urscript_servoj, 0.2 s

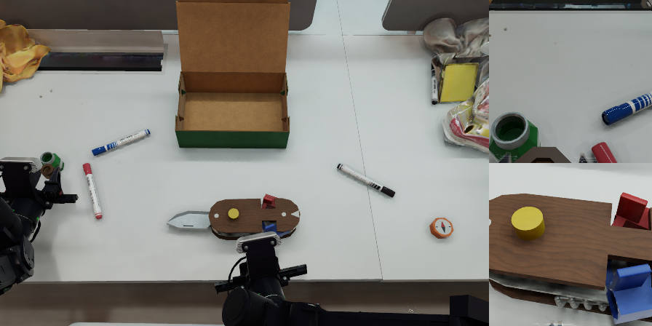R joints 76 87 36 0 51 45, 210 -27 74, 83 19 -53, 21 -98 -1, 0. L joints 28 85 21 43 27 11, 363 404 90, 94 -1 -34, -2 -100 0, 26. Camera -2 -2 848, 46 -1 -89, 1 -100 1
servoj([1.3308, 1.5149, 0.6212, -0.0021, 0.8922, 0.7837]) # right
rq_move(255) # right
servoj([0.4856, 1.4803, 0.3682, 0.7591, 0.4696, 0.1900]) # left
rq_move(181) # left

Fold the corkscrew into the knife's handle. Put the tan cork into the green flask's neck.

servoj([1.3307, 1.5136, 0.6256, -0.0145, 0.9064, 0.7836]) # right
servoj([0.4950, 1.5201, 0.3485, 0.8633, 0.4499, 0.1649]) # left
rq_move(255) # left
